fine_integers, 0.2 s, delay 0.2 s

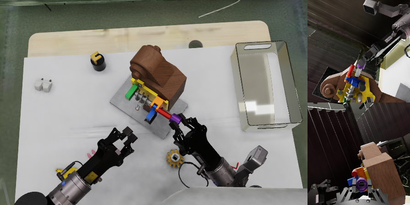R 310 1 230, 66 62 43, 75 -56 -34, 22. L 285 117 215, 68 -73 2, -30 -30 -91, 23. Camera 112 64 964, 32 -1 -95, -3 -100 0
31002,65,23044,-12891,-2354,-17526,2166,28525,11746,21464,-11532,17088,-20704,2322

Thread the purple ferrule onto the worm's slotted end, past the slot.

31329,278,22991,-12755,-2906,-18004,0,28525,11741,21475,-11532,17088,-20704,2256
